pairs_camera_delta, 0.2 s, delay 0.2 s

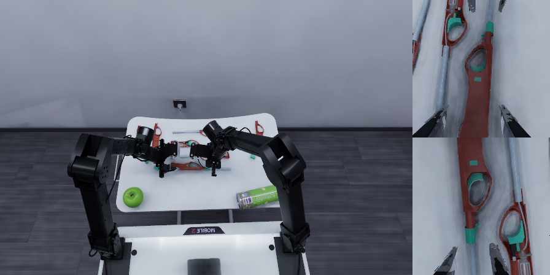R 10 107 1022, -31 47 83, 7 -85 52, 31. L -128 107 1035, 70 32 64, 8 85 -51, 50. Camera 996, -1 -50 -87

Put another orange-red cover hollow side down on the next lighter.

R: position x=+1 y=-17 z=-16 rotation rx=-7.8 ry=-4.4 rz=+15.7 grip=+1 | L: position x=-23 y=-35 z=+12 rotation rx=+1.3 ry=-9.4 rz=-18.2 grip=+5
